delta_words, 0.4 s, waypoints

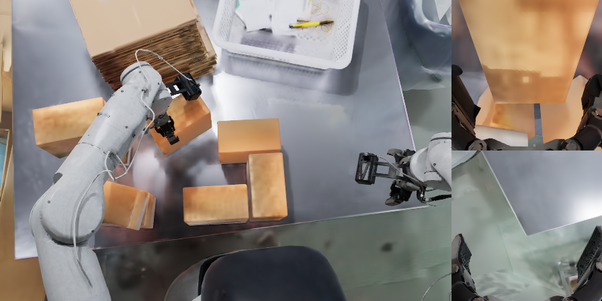R 407 1070 175, -10 100 3, 23 0 97, 120. L -168 1116 334, 1 100 1, 55 0 -83, 115. Camera 1261, 0 97 23, 100 0 0

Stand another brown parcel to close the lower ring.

R right 0 open 1 L left 1 down 19 near 2 tipaway 0 close 48
